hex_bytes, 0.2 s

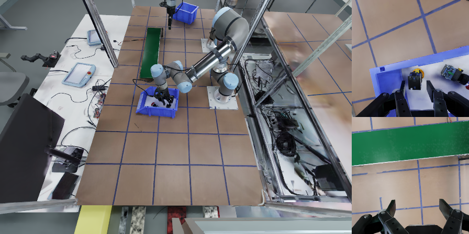R -25 731 1341, -5 100 1, 7 0 100, 87. L -32 898 598, 19 97 -15, -93 23 29, 47. Camera 1019, 3 88 48, 100 -4 0

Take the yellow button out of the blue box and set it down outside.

8008008008008008000057FF80584A800800800752
